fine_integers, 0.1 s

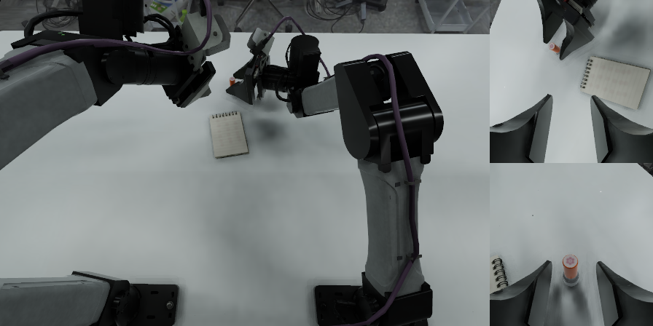R 517 35 35, 30 95 -11, 95 -30 -1, 50. L 402 89 169, 51 -61 -60, -85 -43 -29, 42. Camera 56 -1 555, 40 1 -92, 1 -100 -1
51704,3502,3542,-15286,-11078,-13512,4991,40186,8877,16890,21355,-15243,12698,4208

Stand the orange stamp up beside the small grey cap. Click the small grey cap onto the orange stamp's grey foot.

50961,1771,5297,-15310,-11033,-13417,4992,40115,8872,16759,21358,-15256,12627,4210
